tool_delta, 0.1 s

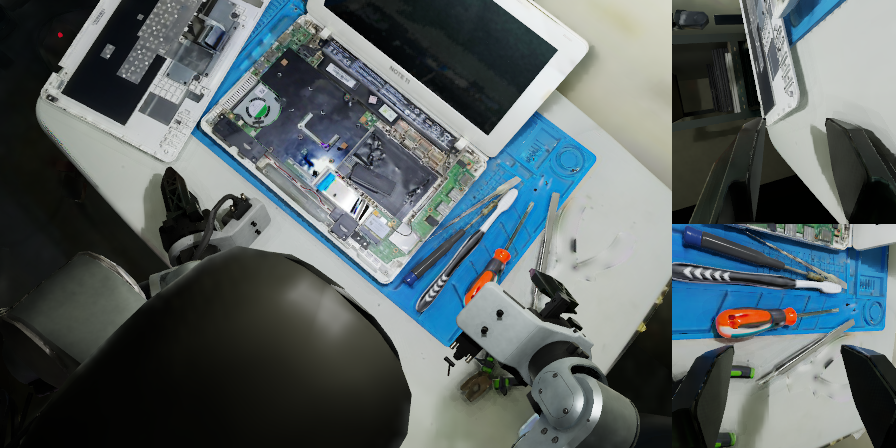R 185 617 30, -6 82 56, 59 -43 69, 59. L -192 705 173, -35 36 87, 13 93 -33, 34. Camera 728, 0 98 17, 100 0 0

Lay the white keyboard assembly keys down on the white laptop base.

R500500500500500500501 L499501514501499499498
